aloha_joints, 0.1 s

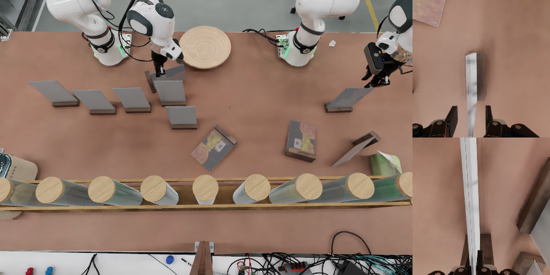R joints 22 -9 42 -155 -8 137 -39, 188 -228 112, 10 -25 -96, 94 34 1, 7. L joints 0 -35 29 -157 20 124 102, 310 704 230, 0 -1 -100, -100 -2 0, 36. Camera 874 19 1046, -35 0 -94, -1 100 0
[0.005, -0.612, 0.506, -2.732, 0.347, 2.170, 1.789, 0.40, 0.383, -0.164, 0.736, -2.699, -0.148, 2.382, -0.678, 0.08]

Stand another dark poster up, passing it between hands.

[0.003, -0.609, 0.507, -2.722, 0.343, 2.165, 1.797, 0.43, 0.389, -0.174, 0.736, -2.698, -0.137, 2.365, -0.683, 0.00]
